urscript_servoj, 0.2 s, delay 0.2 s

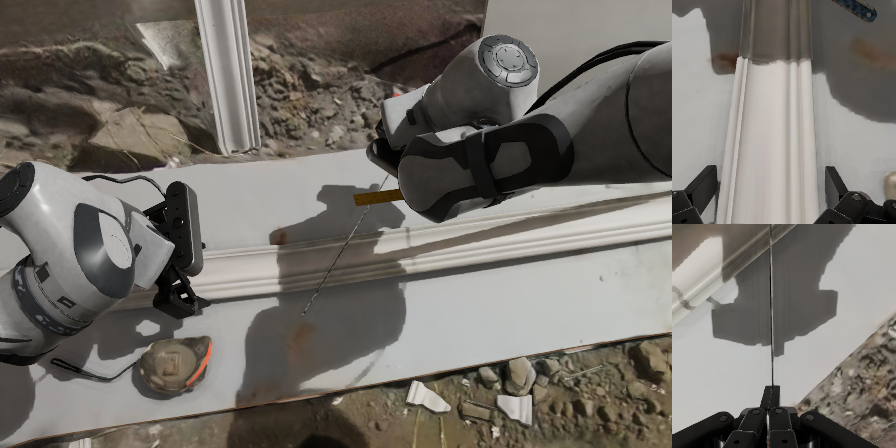R joints -18 28 26 -126 -7 170 -130, 621 -187 73, 28 21 -94, 60 72 34, 2. L joints 28 28 -39 -135 -23 161 105, 503 135 36, 2 -43 -90, -100 4 -4, 88. Camera 72 19 963, 46 -9 -88, -19 -98 0
servoj([-0.3171, 0.4901, 0.4564, -2.2067, -0.1274, 2.9584, -2.2623]) # right
rq_move(250) # right
servoj([0.4837, 0.4863, -0.6875, -2.3637, -0.3929, 2.8117, 1.8394]) # left
rq_move(0) # left

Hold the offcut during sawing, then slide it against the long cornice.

servoj([-0.4857, 0.4893, 0.5198, -2.3106, -0.0345, 3.1530, -2.2560]) # right
rq_move(254) # right
servoj([0.5668, 0.4058, -0.7297, -2.3775, -0.4286, 2.7334, 1.8742]) # left
